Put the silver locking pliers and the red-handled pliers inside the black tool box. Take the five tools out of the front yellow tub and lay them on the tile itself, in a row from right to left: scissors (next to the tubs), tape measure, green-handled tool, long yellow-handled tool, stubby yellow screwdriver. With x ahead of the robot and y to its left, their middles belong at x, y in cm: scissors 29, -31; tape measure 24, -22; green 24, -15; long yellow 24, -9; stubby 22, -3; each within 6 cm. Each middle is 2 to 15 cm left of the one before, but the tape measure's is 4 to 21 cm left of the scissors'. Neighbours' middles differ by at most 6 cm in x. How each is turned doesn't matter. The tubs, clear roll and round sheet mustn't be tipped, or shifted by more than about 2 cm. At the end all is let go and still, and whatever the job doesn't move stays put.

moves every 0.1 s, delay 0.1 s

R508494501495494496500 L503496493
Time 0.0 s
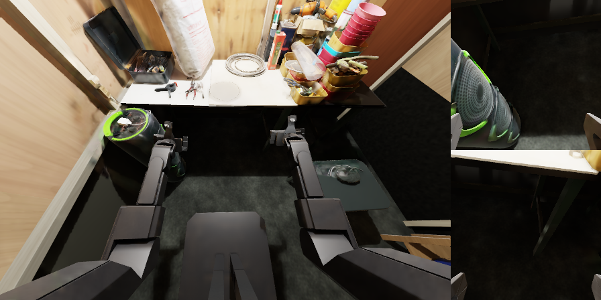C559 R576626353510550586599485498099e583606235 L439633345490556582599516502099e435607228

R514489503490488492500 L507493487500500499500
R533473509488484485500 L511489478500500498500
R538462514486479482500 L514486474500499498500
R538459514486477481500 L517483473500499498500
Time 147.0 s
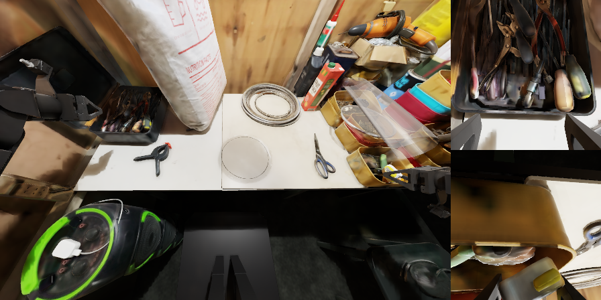C559 R650606289482585550402489483043e647503222 L391575332499574567600500502067e373554225

R495493506503499500490
R494493505503499501490
R497494503
R501497501
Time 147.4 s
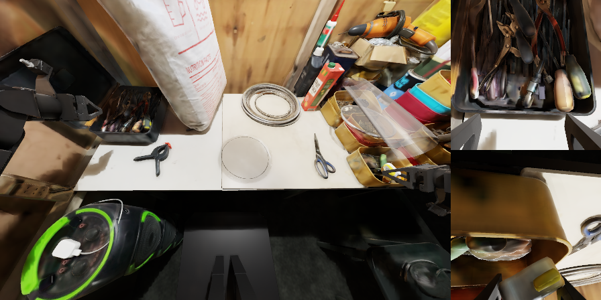C559 R649605291481584551402489482043e647503222 L391575332499574567600500502067e373554225

hold
hold
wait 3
R492500493500501499490
R484500486500502499490
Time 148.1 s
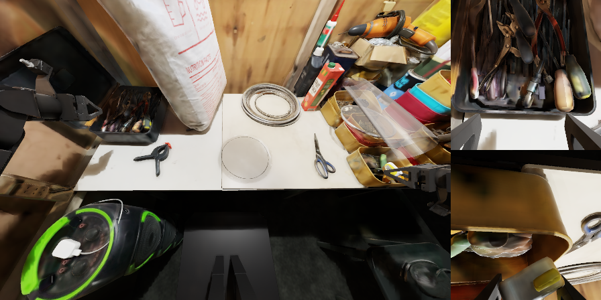C559 R649604291482583552402490483043e647502220 L391575332499574567600500502067e373554225

R464497486500503500490
R452497491499504499490
R435503508499503501490
R429508524499503501490
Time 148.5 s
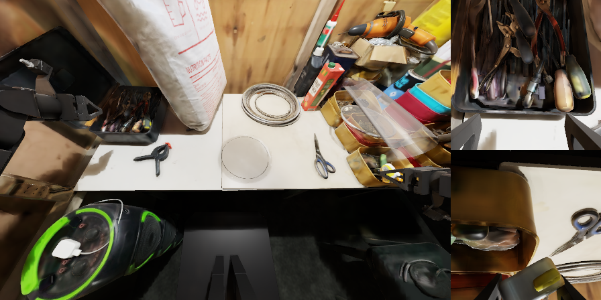C559 R640601289493583555400497492043e646501217 L391575332499574567600500502067e373554225

R427515539500502501490
R423519547501501503490
R429520547500501502490
R436520546500502500490
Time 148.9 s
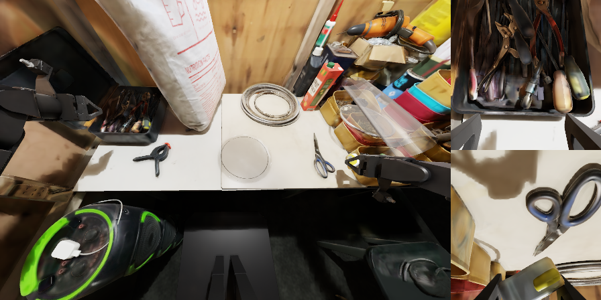C559 R618607303501583556400500503043e647510233 L391575332499574567600500502067e373554225

R446519540501502500490
R452519535501502500490e483541552
R472522520e487533532
R481530506
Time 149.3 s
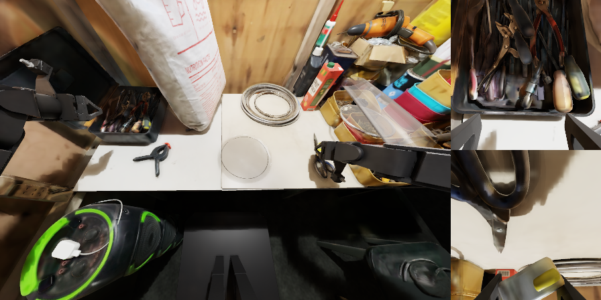C559 R599611319505581559400501508043e642524256 L391575332499574567600500502067e373554225

R496534498496501499490
R501535497497501499490
R498531495497500500490
R499526494496500499490
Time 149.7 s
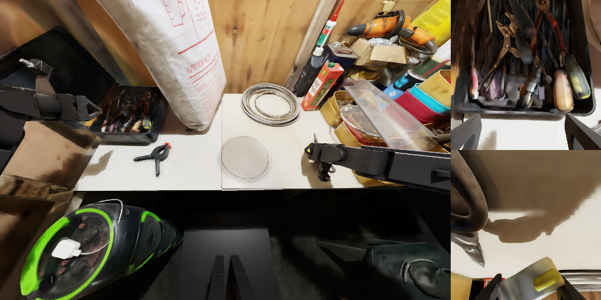C559 R596619321504581559400500508043e640530261 L391575332499574567600500502067e373554225

R500517495497500499514
R499514495498500499513
R498512494498500500512
R497513493497500500500
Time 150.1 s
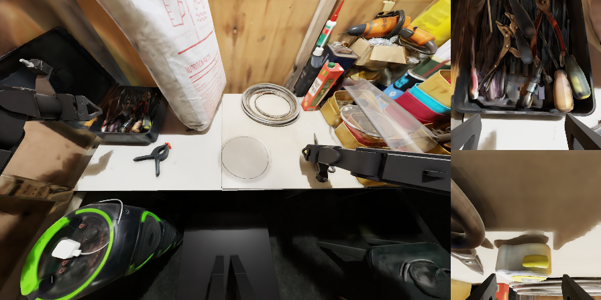C559 R597621321505581559400500508052e639532262 L391575332499574567600500502067e373554225

R498512494497500500500
R498512494497500500500
R499509496
R499506497
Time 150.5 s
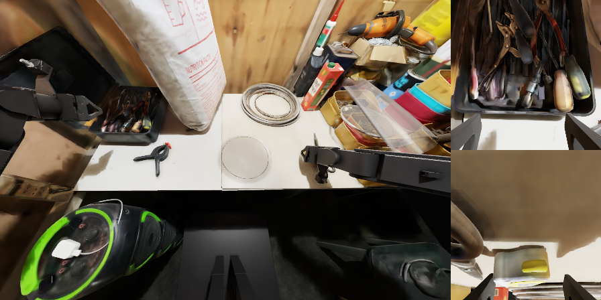C559 R596623320505581558400500508054e639533262 L391575332499574567600500502067e373554225

R500504498
R500504498
R500503499
hold
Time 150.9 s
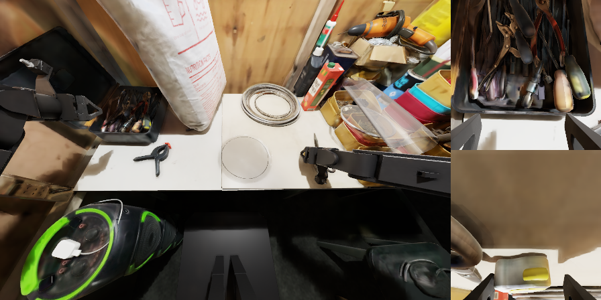C559 R596624319505582557400500508054e638533262 L391575332499574567600500502067e373554225

hold
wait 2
R501488499
R502475497
R508462493500499500478
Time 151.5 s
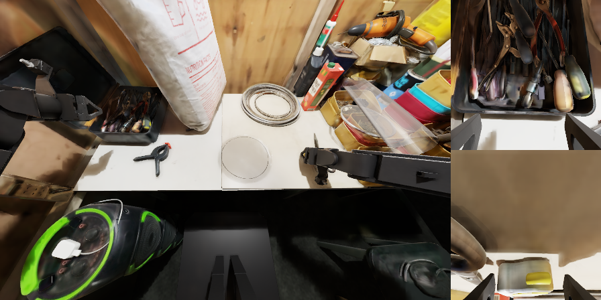C559 R596624318506583555400501509054e639532261 L391575332499574567600500502067e373554225

R517454490501500500478
R533462476498501498489
R541471464494500497500
R549476457492502496500
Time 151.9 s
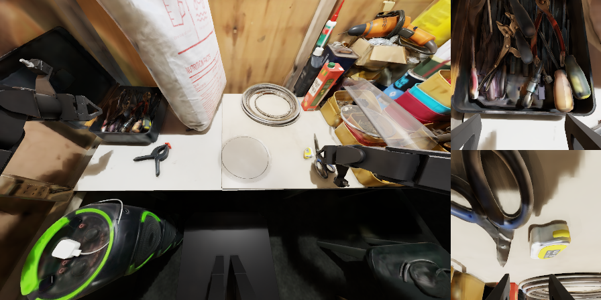C559 R605612310506587550400503508031e644521251 L391575332499574567600500502067e373554225

R551476458492502496500
R552477462493502496500
R557479465493503496500
R565484474492503495500
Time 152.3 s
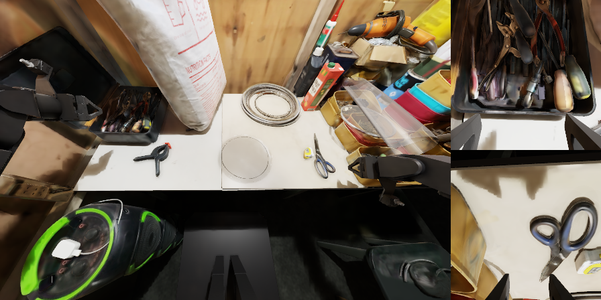C559 R623606292509593535401507507031e647508231 L391575332499574567600500502067e373554225

R576486483493504493500
R581489494494504493500
R583492498493505493500
R584493501492505492500e500499507
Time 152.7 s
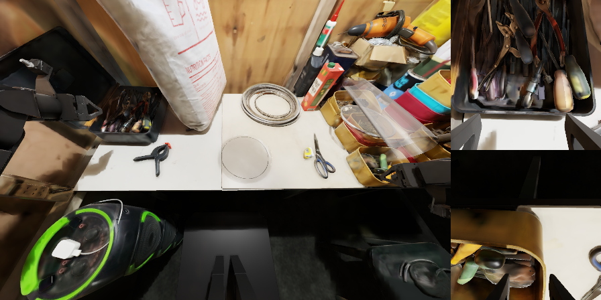C559 R647604284513597520401512505031e647503221 L391575332499574567600500502067e373554225

R581494502491505492500e501504514
R560500505493503493500
R542501512499502496500
R523507511
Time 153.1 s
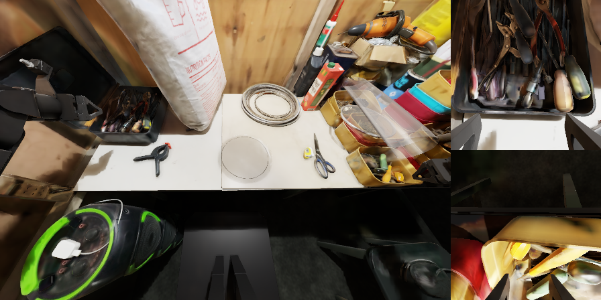C559 R672603285521597509402520507031e647504225 L391575332499574567600500502067e373554225

R515514508
R505512503
R501506499
R502500499
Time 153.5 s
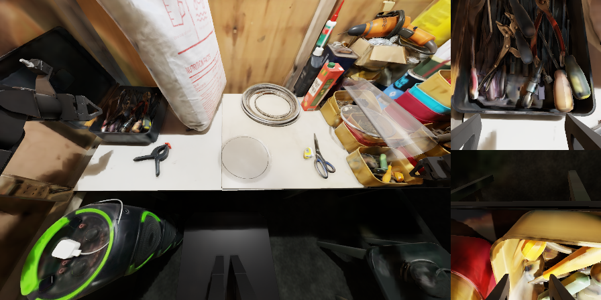C559 R676607288522597509403521508031e647507229 L391575332499574567600500502067e373554225

R502499499
R502499500
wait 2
R497501498502505499500
R493502496503509498500
R488504496501504501500
R489503496
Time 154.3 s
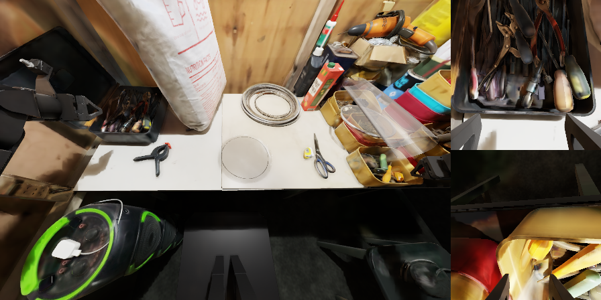C559 R677607288525596510404523517031e647507229 L391575332499574567600500502067e373554225

R499507497
R501513497
R501518497
R502519500
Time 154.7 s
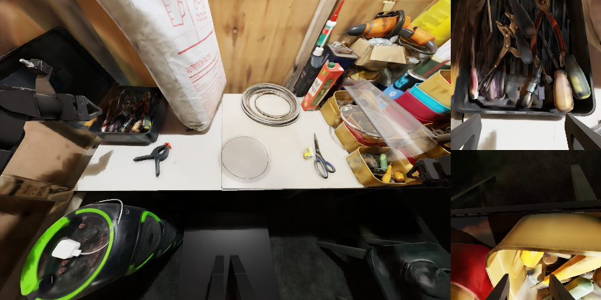C559 R676610287524596511404522517031e647508230 L391575332499574567600500502067e373554225

R500517503
R501515502
R502513502
R502513501
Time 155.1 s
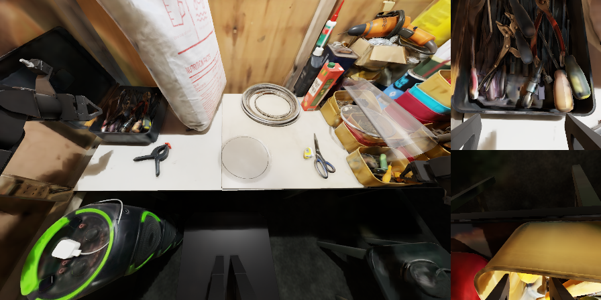C559 R677615288524596511404522516031e647511234 L391575332499574567600500502067e373554225

R501512503499501501500
R501511503
R500507502
R500507501498501500500
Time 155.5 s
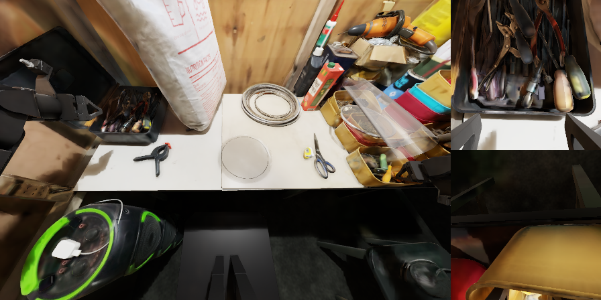C559 R678618289524597510404522517031e647513237 L391575332499574567600500502067e373554225

R501508502
R499509503
R499508502
R500506501
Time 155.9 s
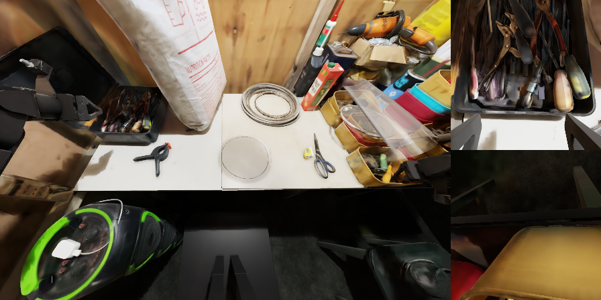C559 R678620290524597509404522518031e647514239 L391575332499574567600500502067e373554225

R500505501
R498504501
R497504500
R497504500
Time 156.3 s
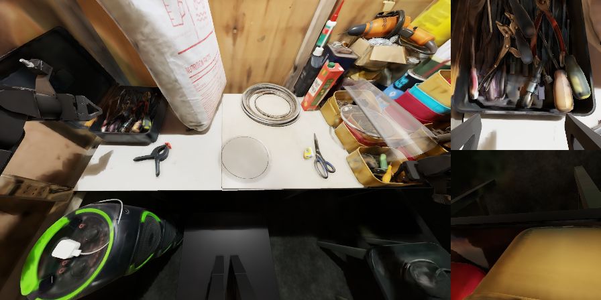C559 R679620290524597509404523518031e647515239 L391575332499574567600500502067e373554225

R498503500
R498502501
hold
hold
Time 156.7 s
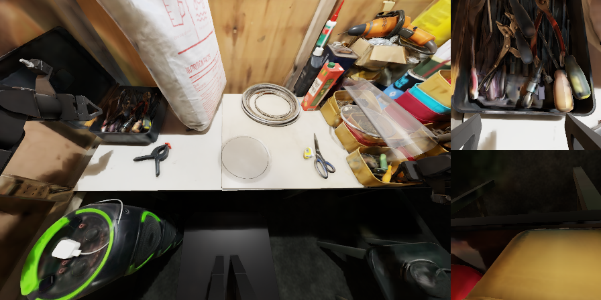C559 R678621290524597508404522518031e647515239 L391575332499574567600500502067e373554225

hold
R500501500500500501469
R500501500500500501469
R500501500500500500477
R500501500500500500477
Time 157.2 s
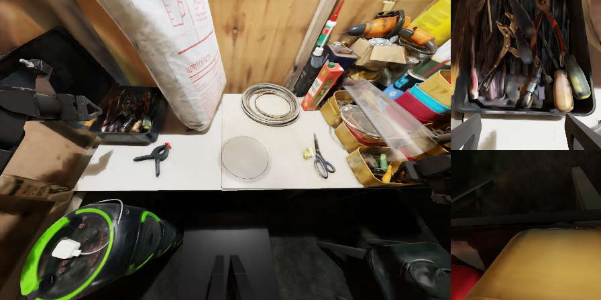C559 R678621290523597508404521518024e647515239 L391575332499574567600500502067e373554225

R500501500500500500477
R498497498
R497493496501499500490
R496489494
R496485492502499499490
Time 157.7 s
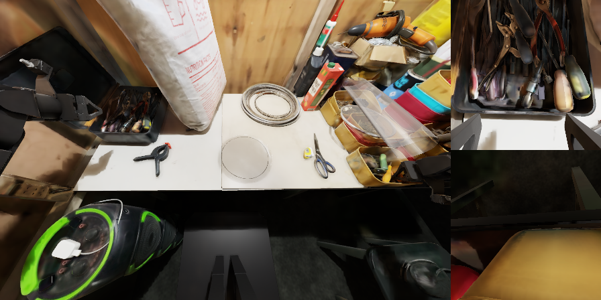C559 R677620290523597509404521517024e647515239 L391575332499574567600500502067e373554225

R499480494
R497478496
R496475499
R497470502
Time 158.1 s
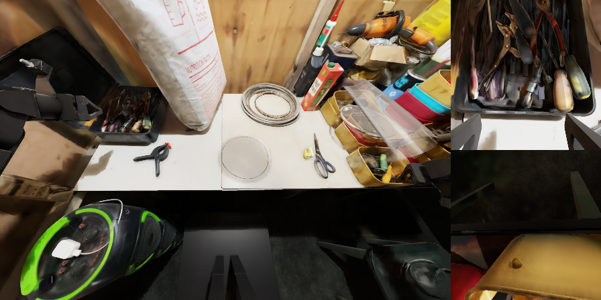C559 R676616286523597508404522517024e647511234 L391575332499574567600500502067e373554225

R497468502
R498468502503499499490
R498478503
R500487504503500500490
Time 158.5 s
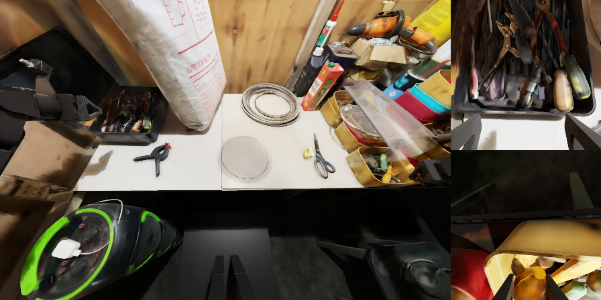C559 R674607285524597508404522516024e647506229 L391575332499574567600500502067e373554225

R500493504
R501493504
R501493504
R501493504
